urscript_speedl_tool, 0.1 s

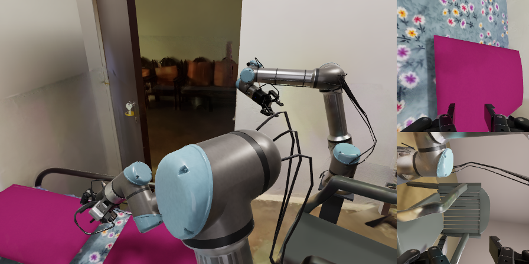R 423 373 1155, 53 29 -80, 20 -96 -22, 61. L -390 594 635, -71 68 18, -66 -73 17, 44. Camera 770, 0 40 92, 100 0 0

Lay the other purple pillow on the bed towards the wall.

speedl(in_tool([0.000, 0.000, 0.000, 0.00, 0.00, 0.00]), a=5) # right
rq_move(76) # right
speedl(in_tool([0.009, 0.039, -0.051, 0.00, 0.00, 0.00]), a=5) # left
rq_move(128) # left
